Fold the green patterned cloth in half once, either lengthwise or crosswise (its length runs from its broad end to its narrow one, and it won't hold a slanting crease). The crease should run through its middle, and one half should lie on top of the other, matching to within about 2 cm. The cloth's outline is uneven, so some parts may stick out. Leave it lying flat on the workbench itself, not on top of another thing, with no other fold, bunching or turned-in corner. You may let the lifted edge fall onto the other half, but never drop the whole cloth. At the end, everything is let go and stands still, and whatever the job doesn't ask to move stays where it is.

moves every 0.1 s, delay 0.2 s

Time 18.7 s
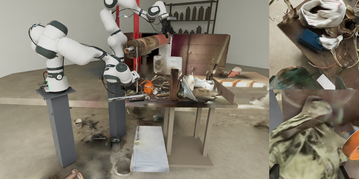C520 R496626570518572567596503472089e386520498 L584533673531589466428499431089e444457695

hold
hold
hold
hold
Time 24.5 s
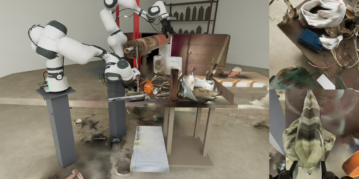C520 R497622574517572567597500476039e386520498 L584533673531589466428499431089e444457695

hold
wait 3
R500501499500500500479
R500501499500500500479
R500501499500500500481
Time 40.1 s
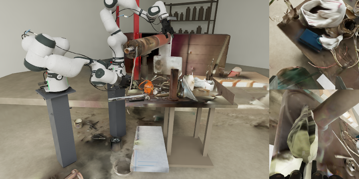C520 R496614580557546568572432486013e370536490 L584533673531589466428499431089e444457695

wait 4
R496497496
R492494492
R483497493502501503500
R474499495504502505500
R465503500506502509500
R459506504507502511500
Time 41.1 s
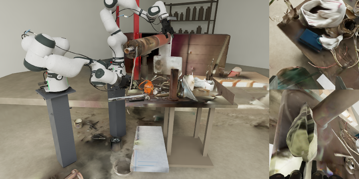C520 R496615578558546567572432485013e369537490 L584533673531589466428499431089e444457695

R461507510507503512500
R465507515507503513500
R474506520507503512500
R481504522505502511500
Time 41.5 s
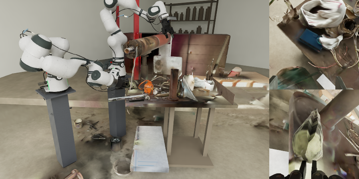C520 R488618581556546569577439479013e365537489 L584533673531589466428499431089e444457695

R487504521504502509500
R491503515502501507500
R493502513501501506500
R493502510501501505500
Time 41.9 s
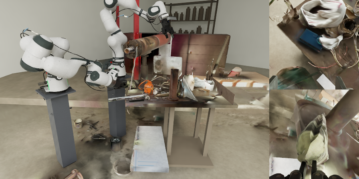C520 R484619587554546571581448472013e367537490 L584533673531589466428499431089e444457695

R493502509501501505500
R493502509501501505500
R493502509501501505500
R493501509501501505500
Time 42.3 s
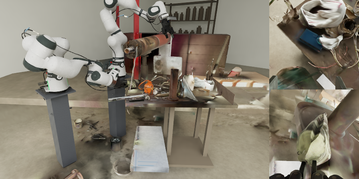C520 R484620590553546571582451470013e370537491 L584533673531589466428499431089e444457695

R493501508501500505500
R493500506500500504500
R493500503
R494499501
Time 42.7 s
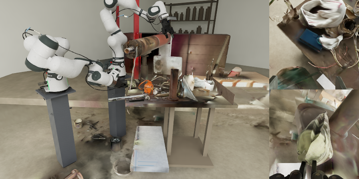C520 R483621593552546572583454469013e373537491 L584533673531589466428499431089e444457695

R494499500
R494499499
R494499499
R494499499
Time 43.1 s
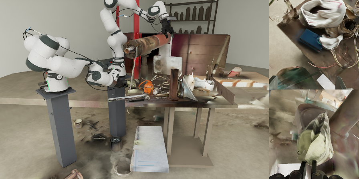C520 R483621594552546572583455468013e373537491 L584533673531589466428499431089e444457695

R495499500
R496499500
hold
hold
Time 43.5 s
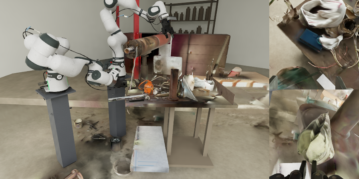C520 R482621593551548571584456469013e373535491 L584533673531589466428499431089e444457695

hold
hold
hold
hold
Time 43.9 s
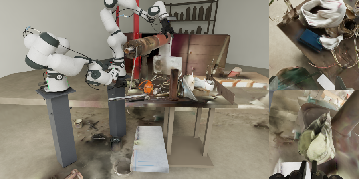C520 R481621593551548571585456469013e374534491 L584533673531589466428499431089e444457695

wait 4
R500499495501500499510
R499499491501500499510
R497499488501500499508
R497498488
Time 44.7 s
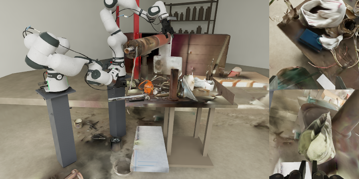C520 R482621593551548571585456469018e373534491 L584533673531589466428499431089e444457695

R496498489
R494497490
R493497491
R492496491501497499500
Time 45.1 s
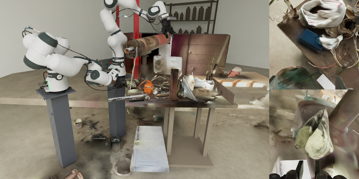C520 R482621590553548570584457467022e371534491 L584533673531589466428499431089e444457695

R492496491501497499500
R492495494501497498500
R493495497501497498500
R494495500501497498500
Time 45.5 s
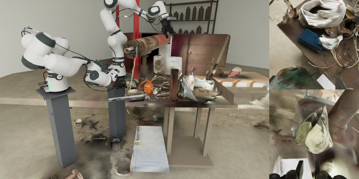C520 R481621587553549570584457467022e369534490 L584533673531589466428499431089e444457695

R495495501501497498500
R495496501501497498500
R495496500500497498500
R496496500501497499500
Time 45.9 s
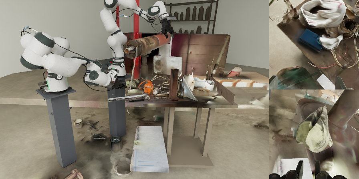C520 R481621587553548570584457467022e368534490 L584533673531589466428499431089e444457695

R498496500
R500496500
R502497501
R502499502
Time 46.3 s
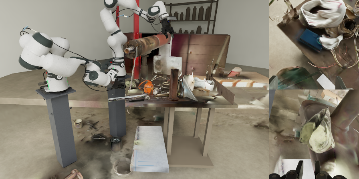C520 R479621587551548571584456469022e366534489 L584533673531589466428499431089e444457695

R501500502
hold
hold
hold
